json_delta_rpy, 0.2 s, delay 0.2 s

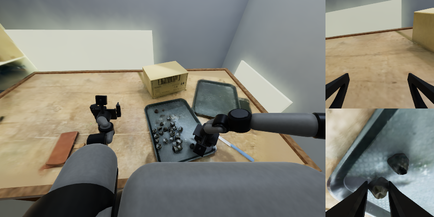R 322 -135 29, 0 0 -100, 55 84 0, 30. L 502 355 131, 98 15 -12, 13 -98 -15, 89. Base. Camera 64 62 550, 69 0 -72, 0 -100 0

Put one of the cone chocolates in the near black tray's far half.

{"right": {"position": {"x": 0.7, "y": 0.2, "z": 0.8}, "rotation": {"roll": 0.0, "pitch": -0.1, "yaw": 0.0}, "grip": 0.09}}
